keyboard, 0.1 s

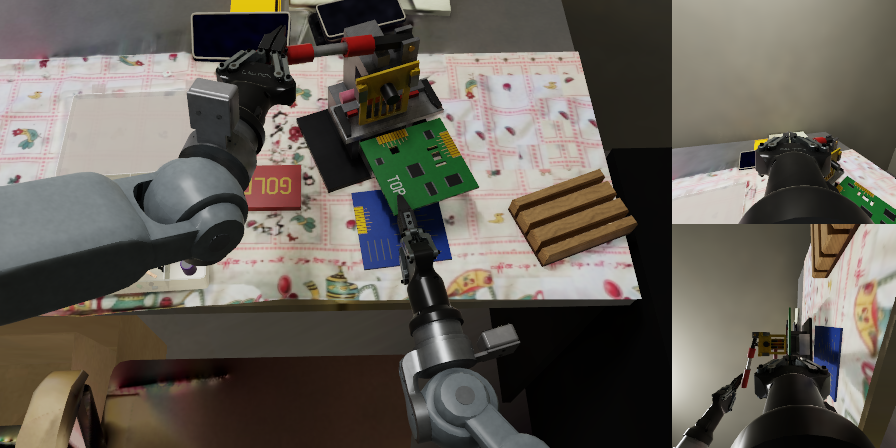R 90 795 462, -20 0 98, -1 100 -1, 4. L -67 602 591, 23 17 96, 97 -1 -23, 4. Camera 876, 0 88 47, 100 0 0

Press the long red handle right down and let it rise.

R> f1 w2 x4 L> x1
